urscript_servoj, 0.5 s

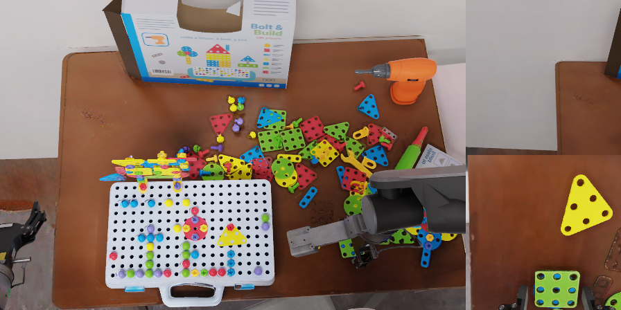R joints 54 69 -94 -128 25 66 28, 224 -222 22, 0 0 -100, 97 -22 0, 54. L joints 8 19 -21 -118 3 55 -41, 466 329 168, 79 -18 -59, -24 -97 -2, 70. Camera 120 67 1089, 31 -12 -94, -36 -93 0
servoj([0.9447, 1.2071, -1.6397, -2.2284, 0.4432, 1.1496, 0.4950]) # right
rq_move(59) # right
servoj([0.1420, 0.3266, -0.3599, -2.0515, 0.0489, 0.9541, -0.7107]) # left
rq_move(0) # left

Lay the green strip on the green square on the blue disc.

servoj([0.9549, 1.3131, -1.6173, -2.2731, 0.4724, 1.1336, 0.4978]) # right
rq_move(162) # right
